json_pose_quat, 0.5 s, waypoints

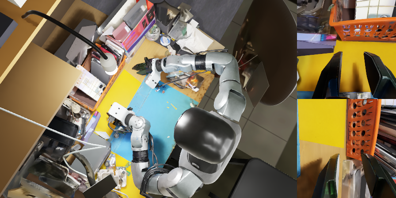R 361 -140 49, 71 45 -55, 59 4 80, 29. L 354 57 58, 84 4 -54, 4 -100 -1, 29. Camera 134 123 1142, 11 -17 -98, -84 -54 0
{"right": {"position": [0.361, -0.140, 0.049], "rotation": [0.165, 0.529, 0.702, 0.447], "gripper": 0.029}, "left": {"position": [0.354, 0.057, 0.058], "rotation": [0.012, -0.877, -0.015, -0.481], "gripper": 0.029}}

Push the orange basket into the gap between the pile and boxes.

{"right": {"position": [0.361, -0.137, 0.051], "rotation": [0.161, 0.527, 0.702, 0.452], "gripper": 0.030}, "left": {"position": [0.352, 0.059, 0.055], "rotation": [0.016, -0.879, -0.015, -0.477], "gripper": 0.030}}
